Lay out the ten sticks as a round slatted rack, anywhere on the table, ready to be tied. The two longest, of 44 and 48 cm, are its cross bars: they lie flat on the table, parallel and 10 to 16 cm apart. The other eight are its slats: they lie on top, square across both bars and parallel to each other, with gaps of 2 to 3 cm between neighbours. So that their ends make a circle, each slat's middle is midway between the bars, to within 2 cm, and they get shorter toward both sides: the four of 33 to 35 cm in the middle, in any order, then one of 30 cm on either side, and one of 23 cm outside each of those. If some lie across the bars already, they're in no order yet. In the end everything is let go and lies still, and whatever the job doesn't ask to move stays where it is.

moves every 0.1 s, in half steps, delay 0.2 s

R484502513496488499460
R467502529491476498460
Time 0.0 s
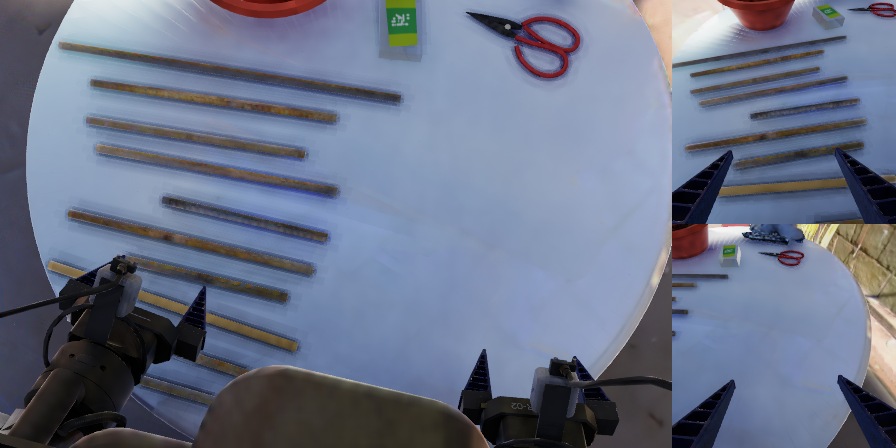C578 R560756267507558581600501492104e550692149 L452758291529559576593501464104e412694180

R448500537489470496460
R435502533489470496460
R448500525493478497461
R446502515493476497476
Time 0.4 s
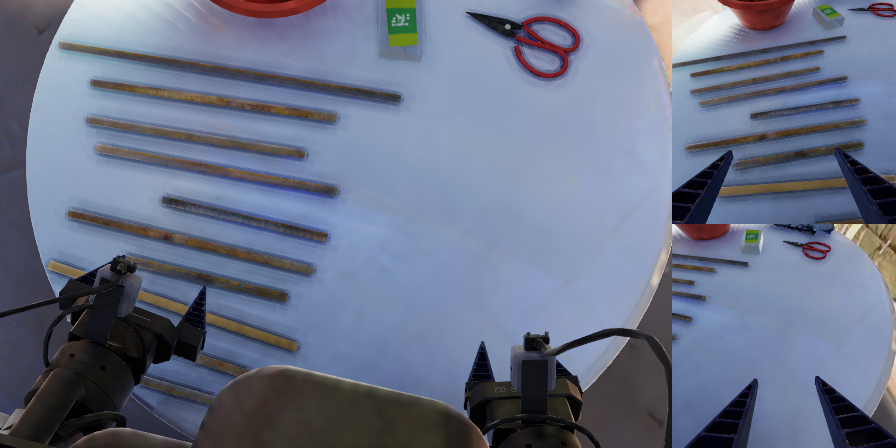C578 R552758272495564576600499508051e558697155 L452758291529559576593501464104e412694180

R435508509489472496492
R445504509491478498500
R444502505494478499500
R433508499491472498500
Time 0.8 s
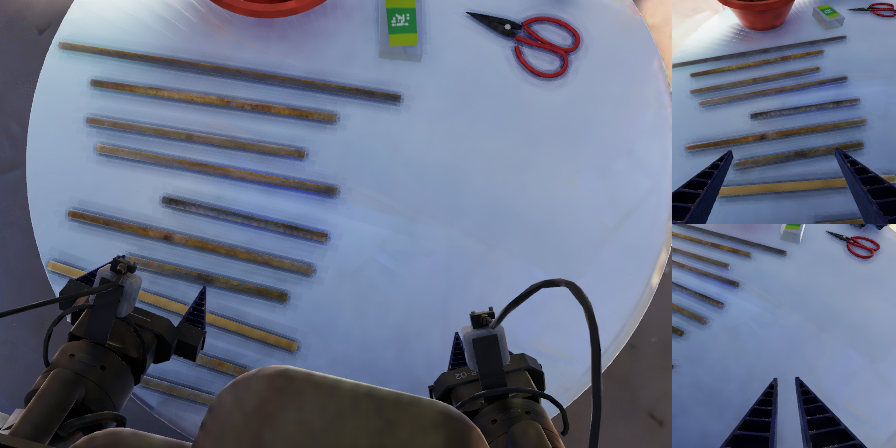C578 R541759274484570570597497525020e563704163 L452758291529559576593501464104e412694180

R445508499491476498500
R446508495491478498500
R436512488489472496500
R445510491491478498500
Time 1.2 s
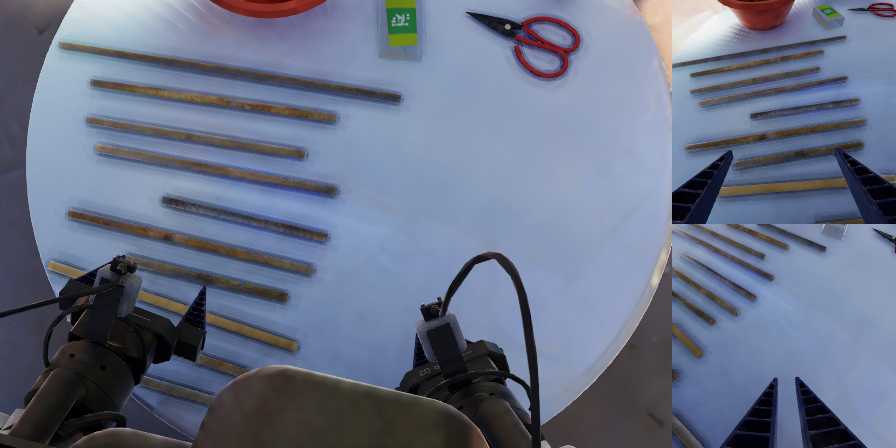C578 R529761274473574562591498541020e566709170 L452758291529559576593501464104e412694180

R449510488491478498500
R439514480489472496500
R448510486493478497500
R449512482491478498500
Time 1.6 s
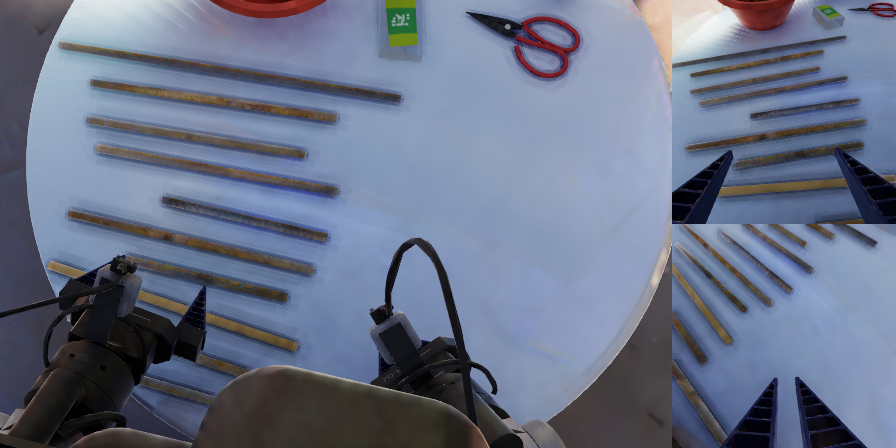C578 R517763271465579550582500557020e566713178 L452758291529559576593501464104e412694180

R442516473489472496500
R449510482491478498500
R453514477491478498500
R445518470489472498500
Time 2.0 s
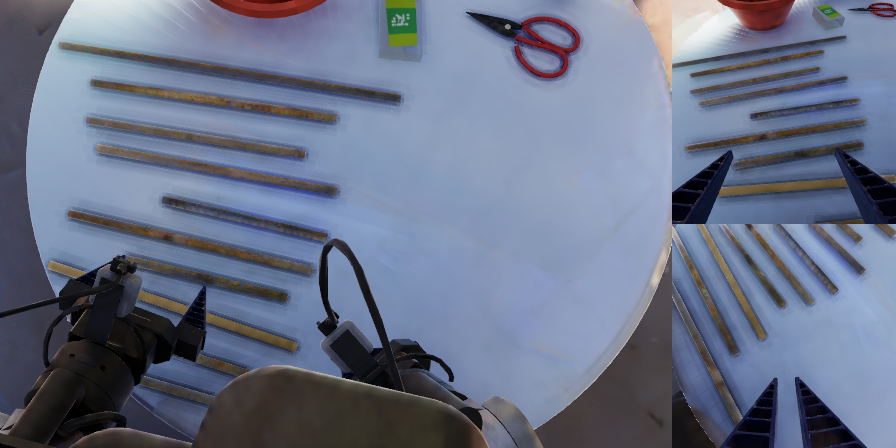C578 R506766266459583538571503570020e564717186 L452758291529559576593501464104e412694180

R454516475491478498500
R456516474491478496500
R448522466489472496500e492510553
R456518474491478498500e502506549
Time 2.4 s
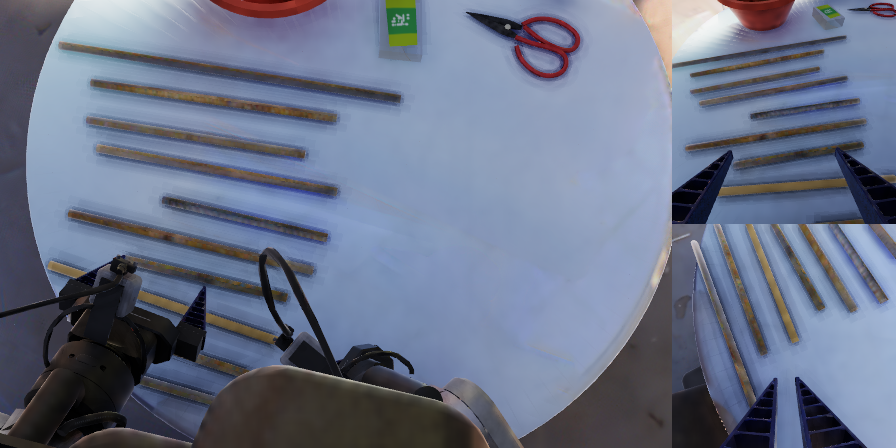C578 R496769261455586525559507581020e562719193 L452758291529559576593501464104e412694180

R467520478493480495500
R467520476491480498500
R467520478493482497500
R476518484495486497500
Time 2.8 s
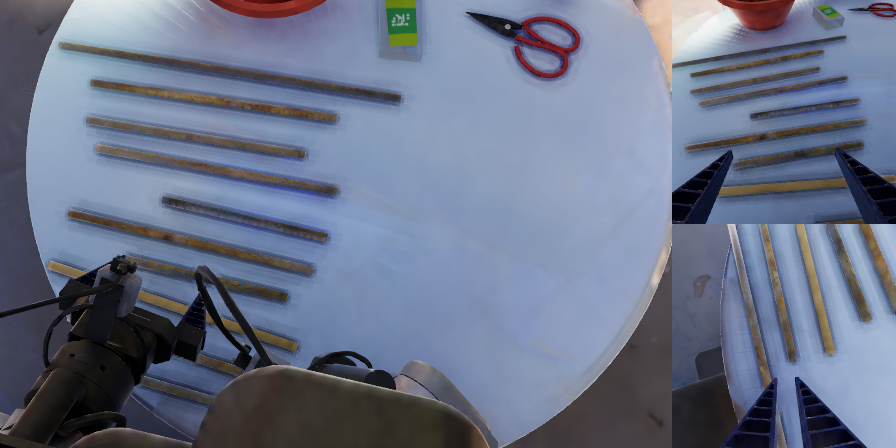C578 R487773255454588512545511589020e560720202 L452758291529559576593501464104e412694180

R484510489496490499500e511498534
R490510492496492499500e516496540
R493514497498490498500
R491512496498490498500
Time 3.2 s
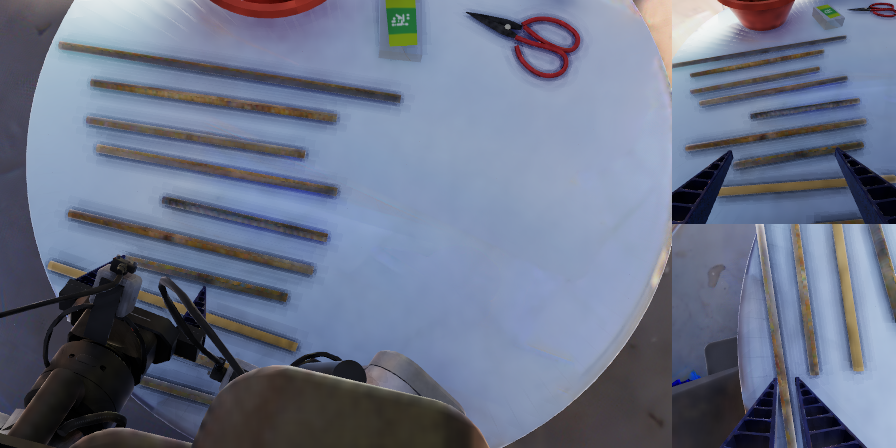C578 R482775252454589504537515592020e559721207 L452758291529559576593501464104e412694180

R491508498498492498500
R493508495498494498500e506496527
R495508497498494498500e510494531
R496510499498492498500
